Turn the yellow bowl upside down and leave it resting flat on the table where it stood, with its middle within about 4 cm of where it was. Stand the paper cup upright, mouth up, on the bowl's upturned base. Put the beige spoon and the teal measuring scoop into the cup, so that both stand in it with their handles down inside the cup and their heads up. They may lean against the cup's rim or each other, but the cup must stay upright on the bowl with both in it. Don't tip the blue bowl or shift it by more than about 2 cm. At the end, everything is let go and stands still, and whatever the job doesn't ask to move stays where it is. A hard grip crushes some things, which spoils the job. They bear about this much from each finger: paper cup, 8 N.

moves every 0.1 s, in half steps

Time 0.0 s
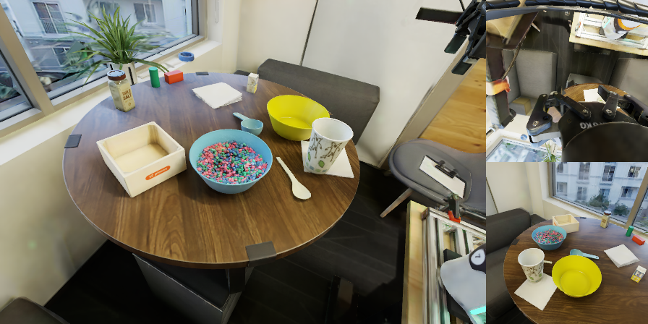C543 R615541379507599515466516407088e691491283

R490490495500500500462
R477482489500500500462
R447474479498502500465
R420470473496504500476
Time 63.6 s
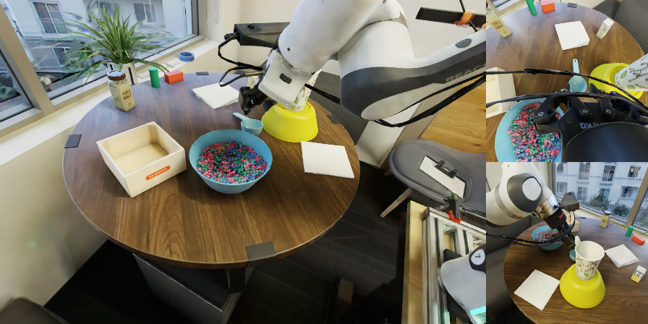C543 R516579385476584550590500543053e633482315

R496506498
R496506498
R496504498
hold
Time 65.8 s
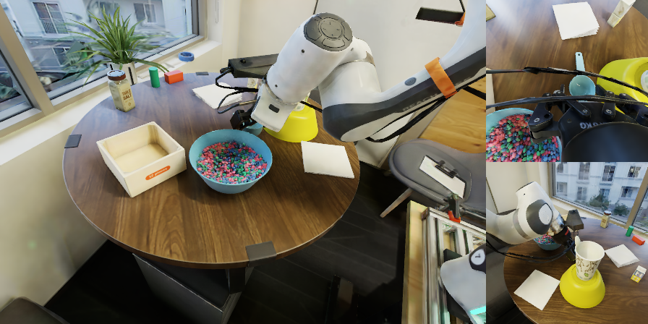C543 R514596389476584549590499545078e623486320

R506498504
R506498500
R504500498
R504500494
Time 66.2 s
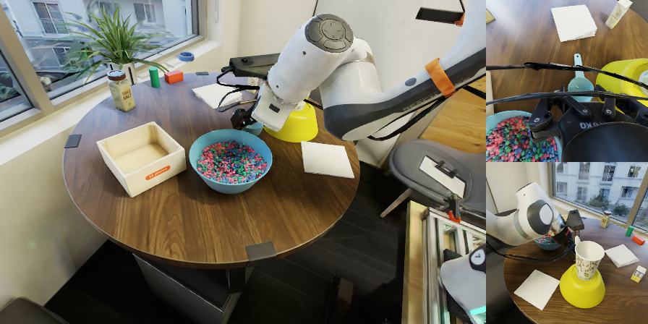C543 R514596390476584550590500544078e623486320

R504500494
R504500494
R506500496
R506498498
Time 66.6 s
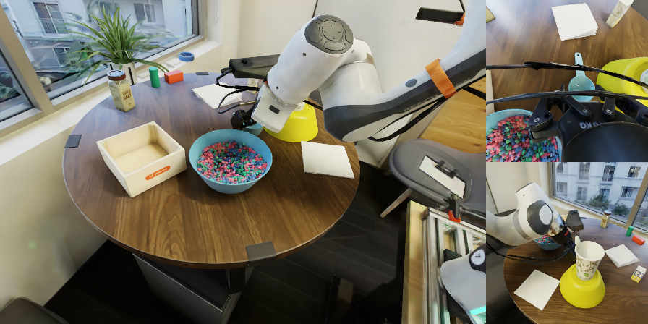C543 R514596389476584549590500544078e623486320

R504498500
R504496500
R502496500
hold
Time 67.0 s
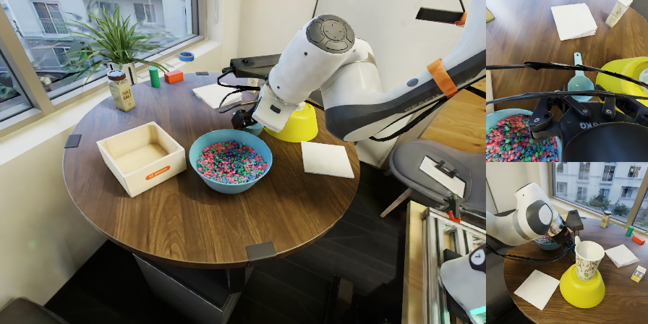C543 R515596389476584549590500544078e623486320

hold
hold
hold
hold
R500500500500498500460
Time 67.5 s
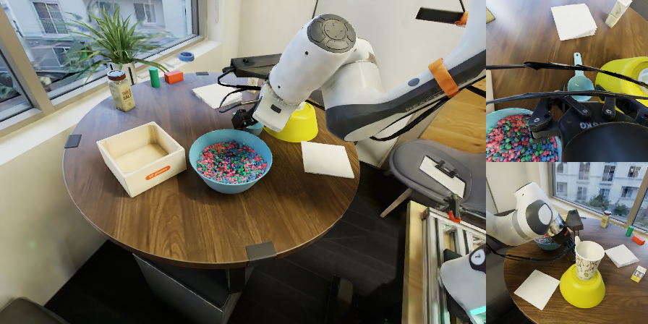C543 R515596389476584549590500544077e624486320

R500500500500498500460
R500500500500498500460
R500500500500498500460
R500502502500498500460
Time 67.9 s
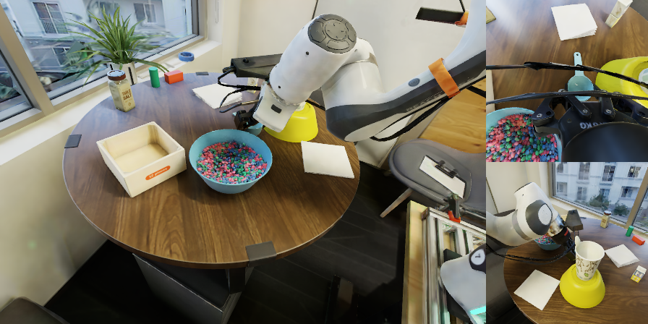C543 R515596389476584549590500544061e624486320

R500500502500498500460
R500500502500500498460
hold
hold
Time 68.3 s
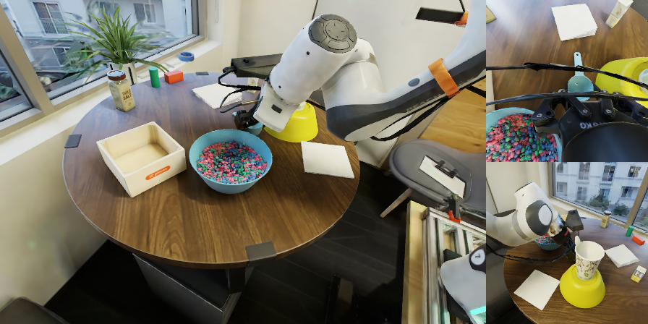C543 R515596389475584549590500545061e624486320

hold
hold
R498488500
R496476498
R492446499498504502490
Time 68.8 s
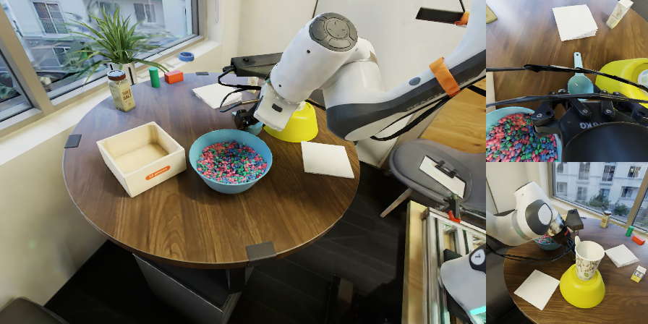C543 R514595389475584549589500545061e625486320

R490420499498506502490
R492400502499518510490
R494392506497528518490
R503398510494544528490
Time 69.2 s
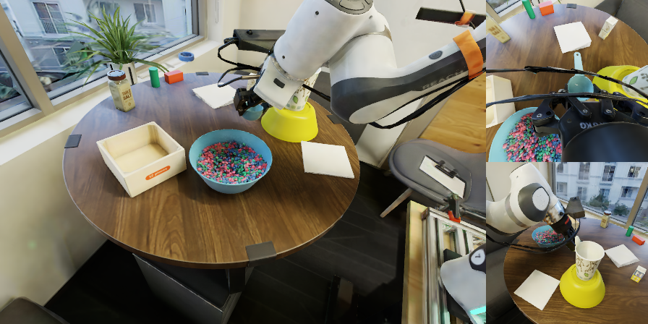C543 R513581390473582550592507539061e630483317

R509406511490556537490
R513412511489564541490
R515416513489568545490
R515416515489568547490
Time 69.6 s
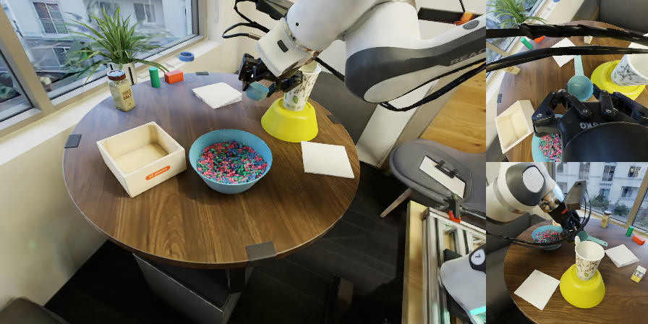C543 R515568392471579554595528510061e636481315

R515414517491570547490
R515412519491570547490
R513410519491570547490
R513410521493570547490
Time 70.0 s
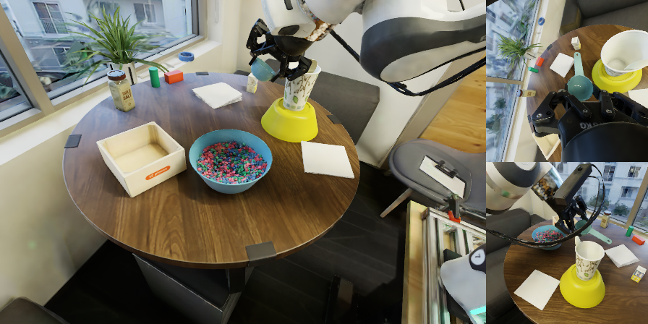C543 R518555393471576559584550477061e642480313

R513410521493570547490
R515414523493570547490
R515414523493570549490
R522420525491568549490
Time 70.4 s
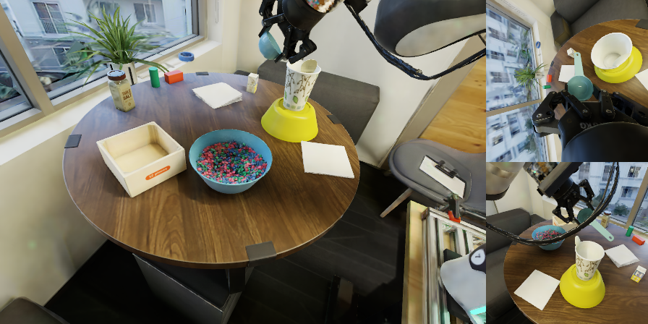C543 R521543396474572564557565450061e646479311

R528426526491566551490
R538432528489566551490
R546438527489566553490
R550440527489564553490
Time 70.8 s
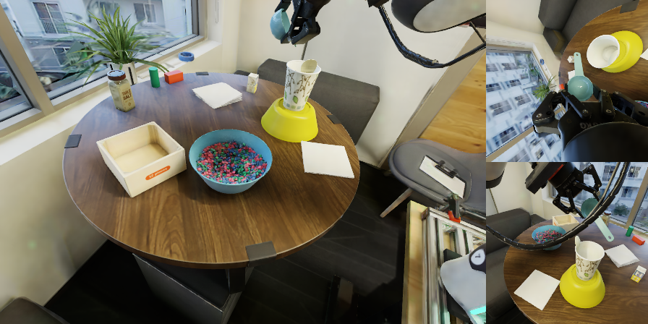C543 R526534399476570567520571433061e650479309

R552442525489564553490
R554446523489564553490
R555450521489564555490
R551456519487562555490
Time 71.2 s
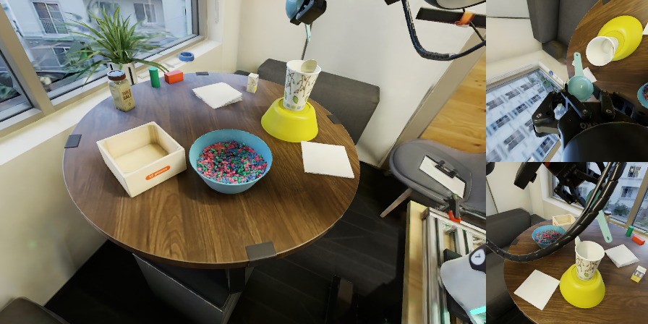C543 R533525403477568570479567428061e655479307

R549464515487562553490
R543476509485562553490
R536488504483562553490
R530496500481562555490
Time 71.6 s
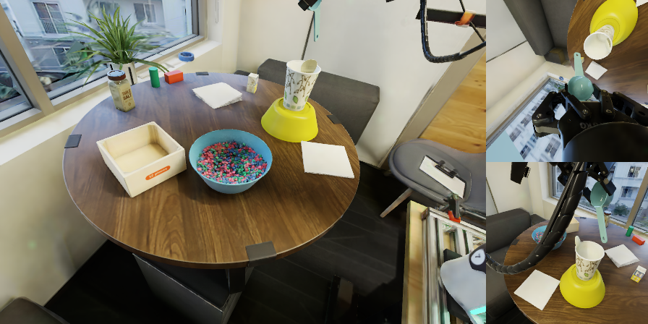C543 R539520405480567571442551436061e658479305

R528502498481562555490
R526504498479560555490
R526504496479560555490
R526504496479558551490
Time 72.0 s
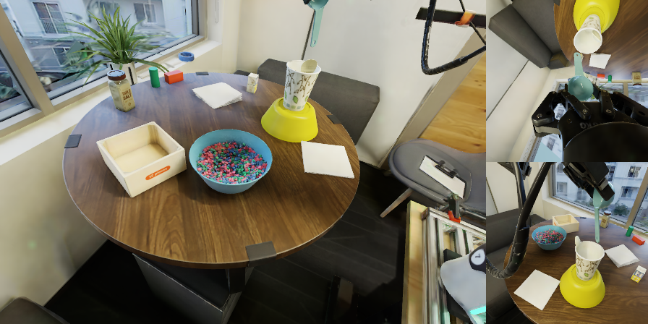C543 R542519406481568571415526453061e659479303

R524504496481554549490
R520504495484544539490
R516506495488534529490
R512506495491524519490
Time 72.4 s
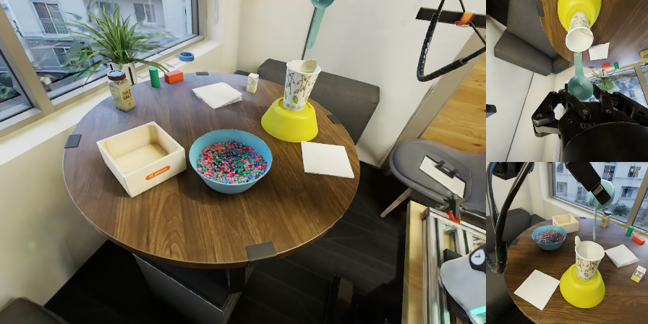C543 R544519406482568571405506470061e660479302

R510508495493516510490
R508508496494510506490
R506508496494508502490
R506508496496506502490
